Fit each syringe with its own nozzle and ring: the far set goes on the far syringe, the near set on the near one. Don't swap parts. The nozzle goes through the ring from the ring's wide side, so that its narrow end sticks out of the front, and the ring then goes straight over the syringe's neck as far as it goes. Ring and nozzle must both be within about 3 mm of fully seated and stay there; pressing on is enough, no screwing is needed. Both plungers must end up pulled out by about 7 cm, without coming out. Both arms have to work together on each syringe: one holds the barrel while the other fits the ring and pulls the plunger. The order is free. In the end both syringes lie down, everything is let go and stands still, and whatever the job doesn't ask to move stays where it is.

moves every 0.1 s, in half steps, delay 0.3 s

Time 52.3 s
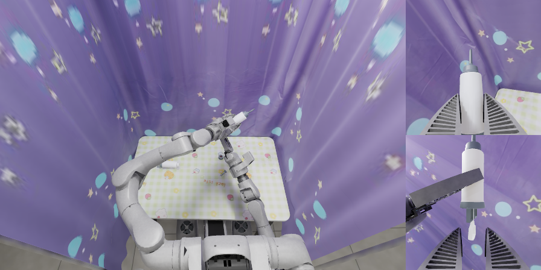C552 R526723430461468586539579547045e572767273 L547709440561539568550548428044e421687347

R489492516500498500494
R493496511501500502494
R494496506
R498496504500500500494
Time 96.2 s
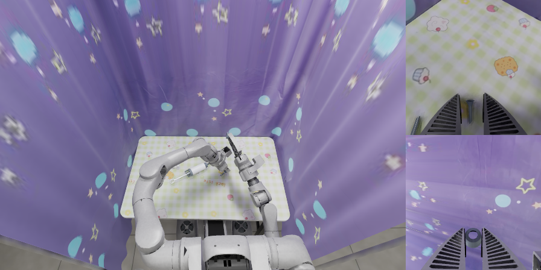C552 R537720423459467585495594534031e569766267 L538804418535591522560496420043e447692358

R504498502489490524490 L499512503
R504498502489492521490 L499512503
R503494501490492522490 L498512504
R503496501490492522490 L498512504
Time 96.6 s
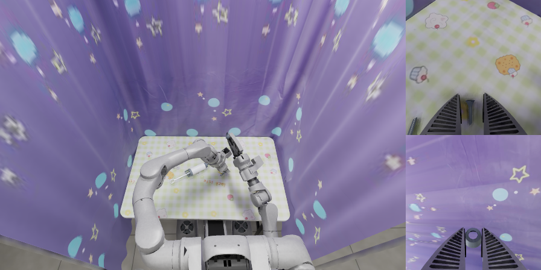C552 R537720423459467585475594524031e567766268 L538806419535591522560496420043e448692358

R504498502489492521490 L499510503
R504498502491492520490 L498510501
R504496502493494519490 L498510501
R504498502493494519490 L498510504
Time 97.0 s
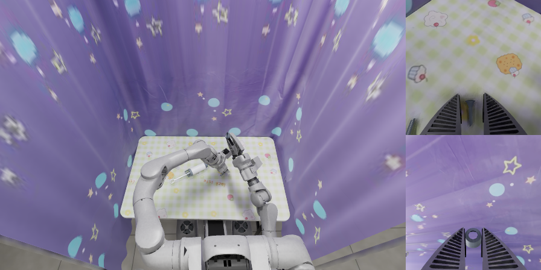C552 R537720423459467585459590515031e565765268 L538808419535591522560496420043e449693358

R503496501494496513490 L498506504
R503498501491494515490 L499506503500502500490
R504496500489490524490 L499508503500502500490
R503498501488490526490 L498508504503500501495
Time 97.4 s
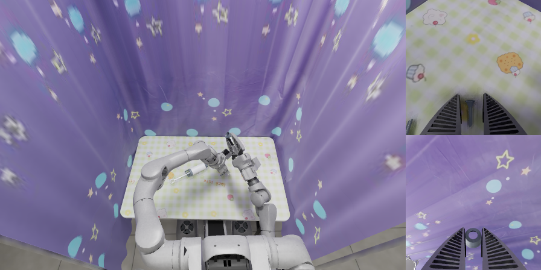C552 R537720423459467585448585508031e563765269 L538809419535591522560496420043e449694358

R505502504486490527490 L498508504
R504500502489492524490 L497508502
R503500501483488534490e498500497 L498506504
R503498501477480550490e497498495 L498508504
